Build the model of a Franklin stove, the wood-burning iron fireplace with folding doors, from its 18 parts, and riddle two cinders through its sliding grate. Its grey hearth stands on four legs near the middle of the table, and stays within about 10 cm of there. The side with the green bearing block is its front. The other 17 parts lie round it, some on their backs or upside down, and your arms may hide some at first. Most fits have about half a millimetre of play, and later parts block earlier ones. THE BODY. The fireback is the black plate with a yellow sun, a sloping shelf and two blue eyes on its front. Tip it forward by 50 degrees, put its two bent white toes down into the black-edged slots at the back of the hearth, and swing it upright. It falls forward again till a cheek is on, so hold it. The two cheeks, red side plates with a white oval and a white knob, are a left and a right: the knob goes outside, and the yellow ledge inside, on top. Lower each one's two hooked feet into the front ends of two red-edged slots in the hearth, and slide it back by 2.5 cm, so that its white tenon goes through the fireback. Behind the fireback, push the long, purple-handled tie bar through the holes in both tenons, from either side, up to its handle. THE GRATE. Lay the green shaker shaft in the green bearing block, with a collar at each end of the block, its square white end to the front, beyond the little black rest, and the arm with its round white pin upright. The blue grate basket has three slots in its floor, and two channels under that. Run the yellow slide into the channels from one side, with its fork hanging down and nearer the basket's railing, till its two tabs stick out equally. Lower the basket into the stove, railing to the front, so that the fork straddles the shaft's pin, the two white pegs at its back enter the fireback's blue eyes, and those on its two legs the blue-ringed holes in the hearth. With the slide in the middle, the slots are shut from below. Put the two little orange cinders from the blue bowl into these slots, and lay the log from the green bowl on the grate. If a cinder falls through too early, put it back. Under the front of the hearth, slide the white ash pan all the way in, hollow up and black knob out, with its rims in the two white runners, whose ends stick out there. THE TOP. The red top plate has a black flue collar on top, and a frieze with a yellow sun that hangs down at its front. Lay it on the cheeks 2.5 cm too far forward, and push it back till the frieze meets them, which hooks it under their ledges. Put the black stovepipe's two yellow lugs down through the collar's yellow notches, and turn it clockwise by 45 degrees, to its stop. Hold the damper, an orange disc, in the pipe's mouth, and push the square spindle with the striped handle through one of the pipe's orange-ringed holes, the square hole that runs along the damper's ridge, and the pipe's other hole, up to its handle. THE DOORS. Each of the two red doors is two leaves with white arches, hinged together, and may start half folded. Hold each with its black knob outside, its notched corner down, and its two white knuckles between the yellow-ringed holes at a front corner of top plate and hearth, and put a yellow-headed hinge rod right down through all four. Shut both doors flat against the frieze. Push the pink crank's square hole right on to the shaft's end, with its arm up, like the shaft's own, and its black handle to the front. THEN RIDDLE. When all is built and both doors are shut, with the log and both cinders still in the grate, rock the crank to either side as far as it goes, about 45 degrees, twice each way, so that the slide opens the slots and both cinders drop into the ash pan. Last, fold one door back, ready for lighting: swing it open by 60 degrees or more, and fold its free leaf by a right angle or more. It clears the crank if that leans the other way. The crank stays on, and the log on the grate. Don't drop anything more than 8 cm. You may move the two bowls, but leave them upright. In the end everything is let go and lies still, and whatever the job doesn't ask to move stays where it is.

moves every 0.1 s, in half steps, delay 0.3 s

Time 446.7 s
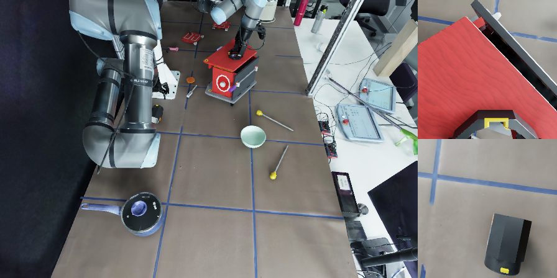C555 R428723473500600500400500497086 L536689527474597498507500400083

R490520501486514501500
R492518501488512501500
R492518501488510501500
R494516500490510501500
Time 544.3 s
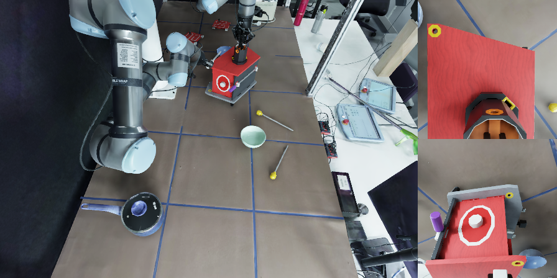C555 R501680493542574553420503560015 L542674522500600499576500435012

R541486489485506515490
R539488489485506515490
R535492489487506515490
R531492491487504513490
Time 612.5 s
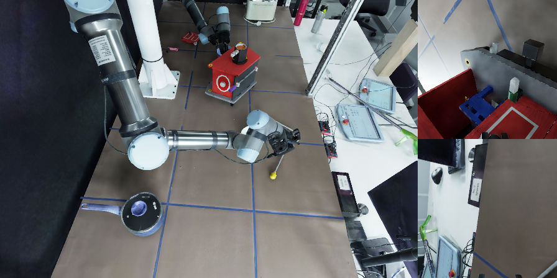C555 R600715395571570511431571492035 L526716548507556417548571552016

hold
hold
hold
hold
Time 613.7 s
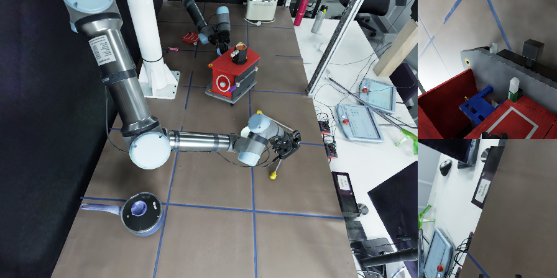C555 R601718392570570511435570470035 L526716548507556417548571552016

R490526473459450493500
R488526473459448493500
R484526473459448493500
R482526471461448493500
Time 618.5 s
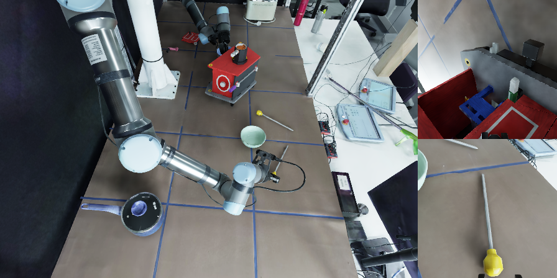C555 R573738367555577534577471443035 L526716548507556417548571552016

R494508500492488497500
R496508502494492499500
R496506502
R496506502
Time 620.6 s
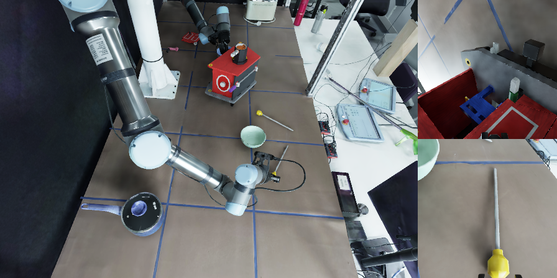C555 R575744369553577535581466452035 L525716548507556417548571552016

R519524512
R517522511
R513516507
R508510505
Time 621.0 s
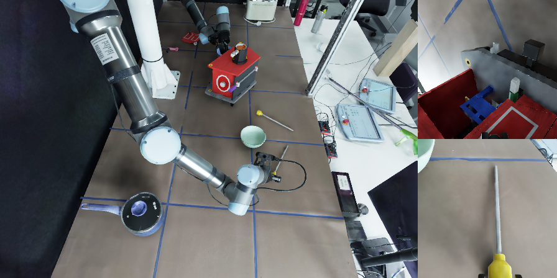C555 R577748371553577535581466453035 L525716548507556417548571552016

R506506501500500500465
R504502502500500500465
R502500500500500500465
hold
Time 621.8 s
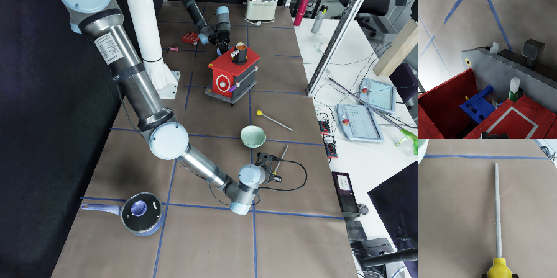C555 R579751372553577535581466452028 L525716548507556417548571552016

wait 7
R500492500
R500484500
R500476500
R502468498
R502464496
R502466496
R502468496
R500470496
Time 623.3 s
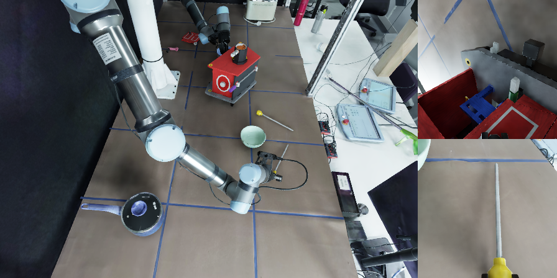C555 R579748372553577535581466453028 L525716548507556417548571552016

R500472496
R500474498
R502476498
R502478498
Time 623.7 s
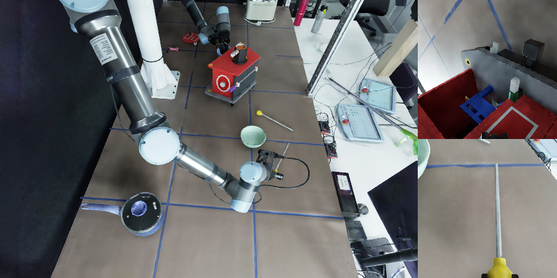C555 R579745372553577535581466453028 L525716548507556417548571552016

R502482496
R502482496
R500484496
R500486496
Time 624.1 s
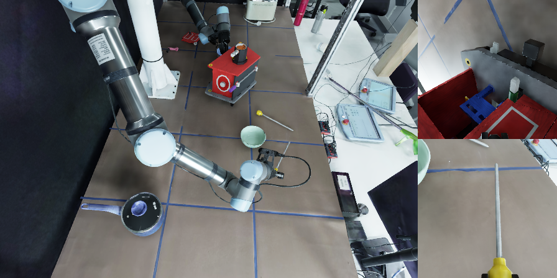C555 R579742372553577535581466453028 L525716548507556417548571552016

R500488496
R502488496
R502488496
R502488498
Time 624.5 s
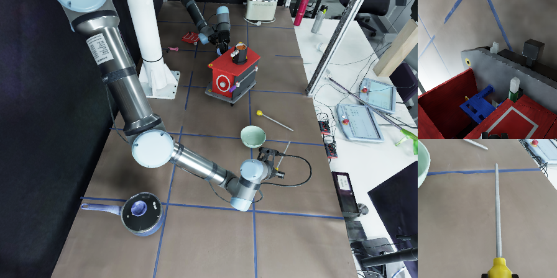C555 R579740372553577535581466453028 L525716548507556417548571552016

R502490498
R502492498
R500492496
R500490496
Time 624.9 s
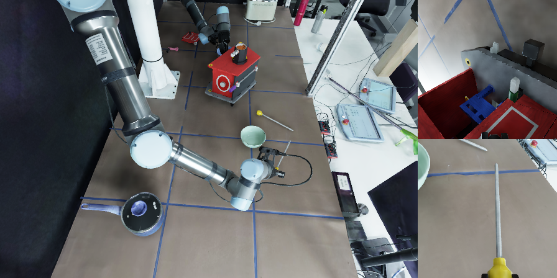C555 R579739372553577535581466453028 L525716548507556417548571552016

R500490496
R500490498
R500490498
R500492498
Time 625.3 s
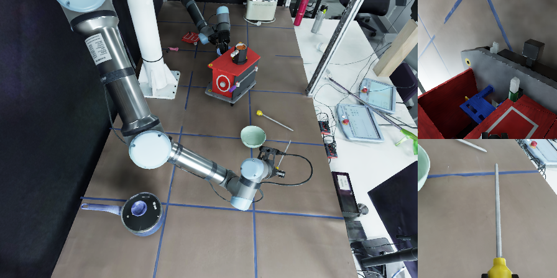C555 R579738372553577535581466453028 L525716548507556417548571552016

R500494498
R502496498
hold
hold
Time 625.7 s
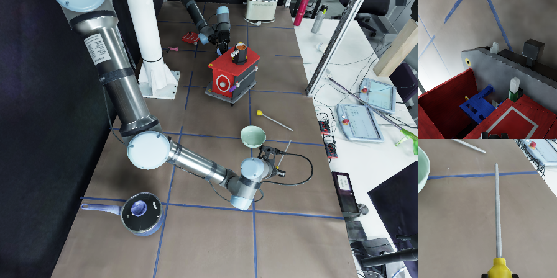C555 R579737372553577535581466453028 L525716548507556417548571552016

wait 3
R500492502506508503490
R498482504510514505490
R499472510517522509490
R497464514519526508490
R496462520521530510490
R496462524523530510490
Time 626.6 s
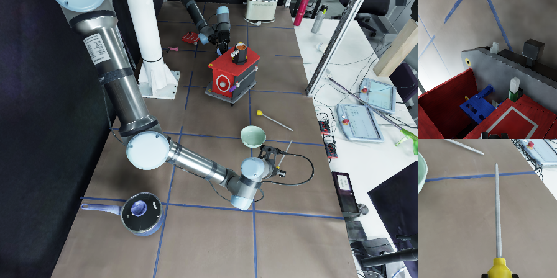C555 R579736372553577535580468450028 L525716548507556417548571552016

R496462528523530508490
R497464532523530508490
R495464535521528506490
R495466537521528506490
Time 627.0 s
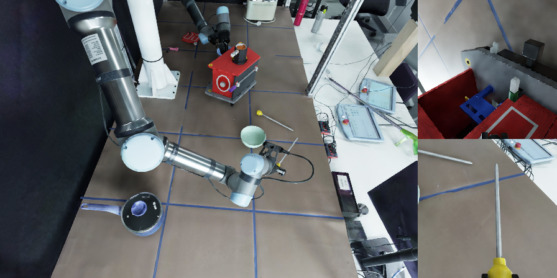C555 R579732374554576535575475439028 L525716548507556417548571552016

R493470541521526506490
R493470541520524504490
R493472543520524504490
R493472543520522504490
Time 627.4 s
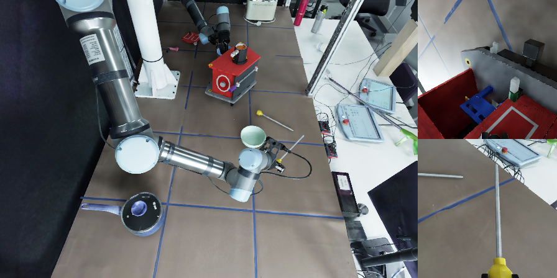C555 R579727378556575535567483428028 L525716548507556417548571552016

R495480533514516503490
R495480535514516503490
R493480535514516503490
R493478539516518503490
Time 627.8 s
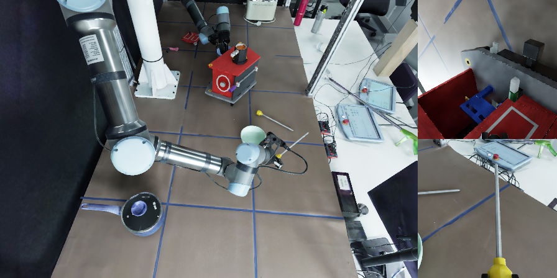C555 R579723382559573536560491420028 L525716548507556417548571552016

R493476541516518503490
R493476543518518503490
R494476545518518503490
R494476545518518503490
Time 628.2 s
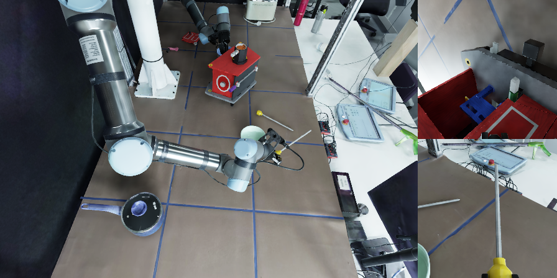C555 R578720386560571536554497416028 L525716548507556417548571552016

R494476545518518503490
R494476545518518501490
R492476545518518501490
R492476547518518501490
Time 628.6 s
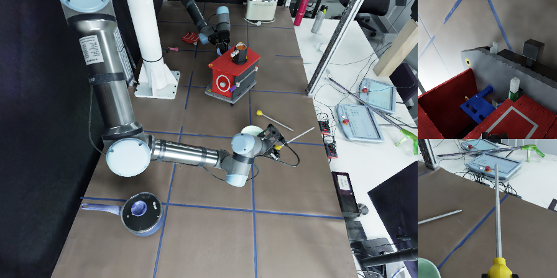C555 R578717391562569537548503412028 L525716548507556417548571552016

R492476547518516503490
R492476547518516503490
R494476547518516503490
R494478545518516503490
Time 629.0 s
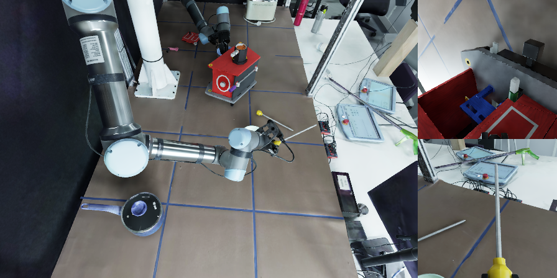C555 R577714396565566537541510409028 L525716548507556417548571552016

R494478545518516501490
R492478545518514501490
R492476547518514501490
R492476547518514503490
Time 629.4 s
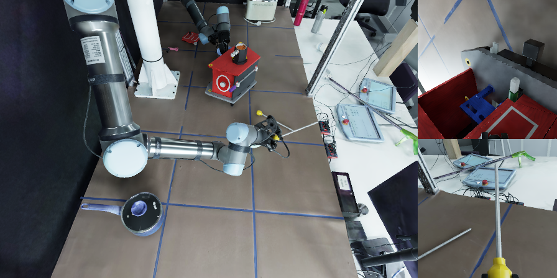C555 R577711401567564537535517408028 L525716548507556417548571552016

R492476547518514503490
R492476547518514503490
R492478547518514503490
R492478547518514503490
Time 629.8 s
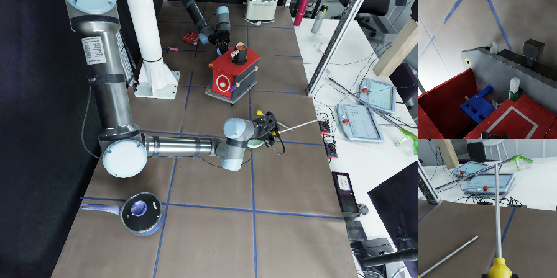C555 R576708407569562538529524407028 L525716548507556417548571552016

R492478547518514503490
R492476545518512503490
R492476545518512503490
R492476545518512503490
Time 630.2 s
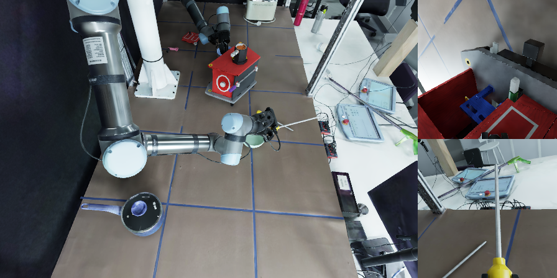C555 R575705412571559538523532408028 L525716548507556417548571552016

R492478547518512503490
R492478547518512503490
R492478547518512504490
R492476547518512504490
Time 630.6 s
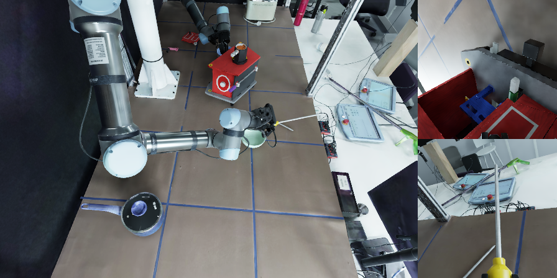C555 R575702417572557539518539410028 L525716548507556417548571552016

R492476545518512504490
R492476545518512504490
R492476545518512504490
R492476545518512504490
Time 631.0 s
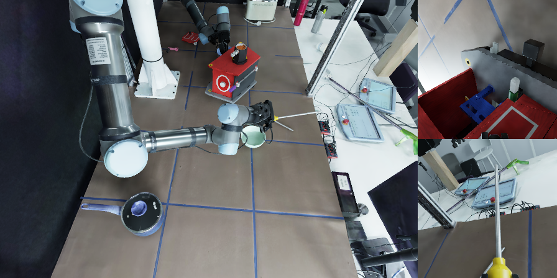C555 R574699422574555539513546412028 L525716548507556417548571552016

R492476547518512504490
R492476547518510504490
R492478547518510504490
R492476547518510504490
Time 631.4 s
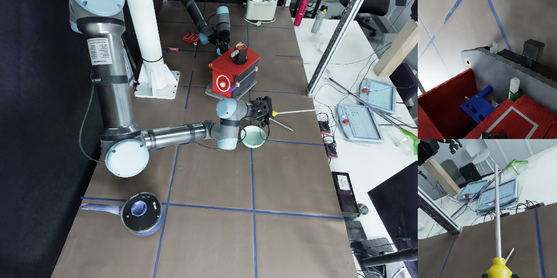C555 R574696427575553540507552415028 L525716548507556417548571552016

R492476547518510504490
R492476547518510504490
R492476547518510504490
R492476547518510504490
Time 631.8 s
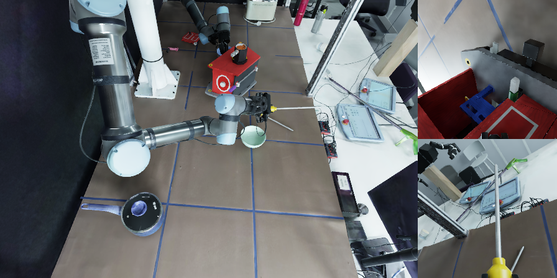C555 R573694432575552540503558419028 L525716548507556417548571552016

R492476547518510504490
R492474547519510506490
R492474547517510507490
R492474547517510507490
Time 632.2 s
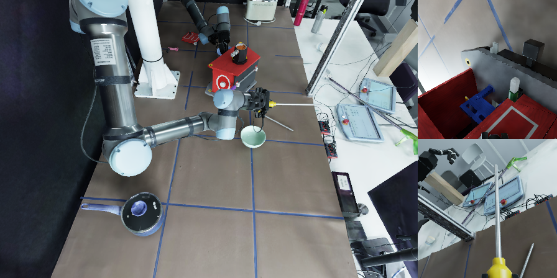C555 R572691437576550541498565424028 L525716548507556417548571552016

R492474547517510507490
R492476547517510507490
R492476547519510506490
R490476547519510506490
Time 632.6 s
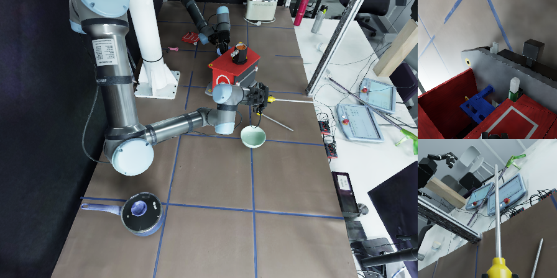C555 R572688443577549541493570429028 L525716548507556417548571552016

R490474547519510506490
R490474547517508507490
R492474547517508507490
R492474547517508507490
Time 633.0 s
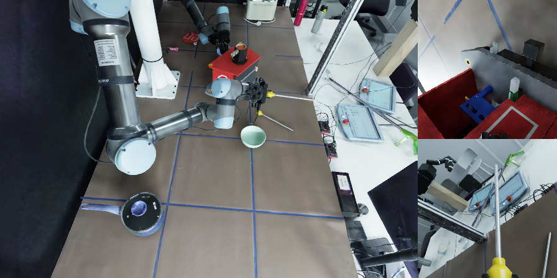C555 R571685448577548541488575434028 L525716548507556417548571552016

R492474547517508507490
R490474547517510509490
R490474547517510509490
R490474547517510509490
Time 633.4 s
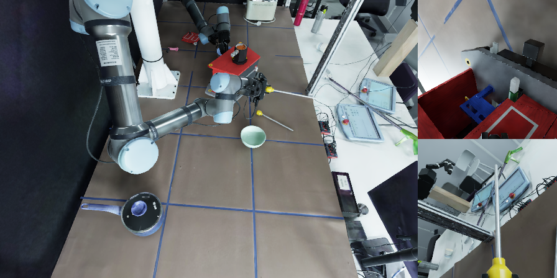C555 R570681453578548541484578440028 L525716548507556417548571552016

R490474545517508509490
R490474545517508509490
R490474545517508509490
R492474547517508509490
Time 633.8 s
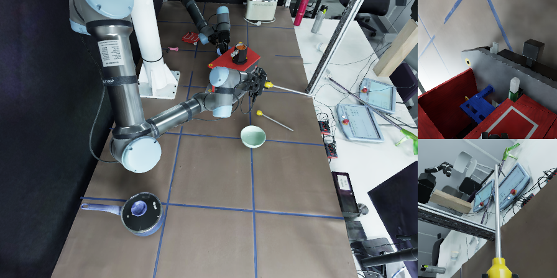C555 R569678458578547541479582446028 L525716548507556417548571552016

R492474547517508509490
R492474547517508509490
R490474545517508509490
R490474545517508509490
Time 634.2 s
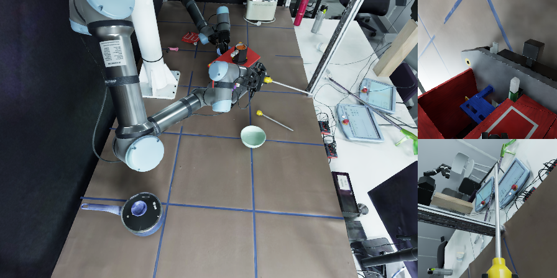C555 R569676462577547542475584452028 L525716548507556417548571552016

R490474545517508509490
R490474545517508509490
R490474545515508509490
R490474545515508509490
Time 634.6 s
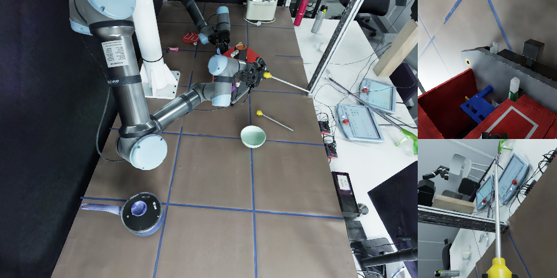C555 R568672468577547542469586460028 L525716548507556417548571552016

R490474545515508511490
R490474545515508511490
R490474547515508511490
R490474547515508511490
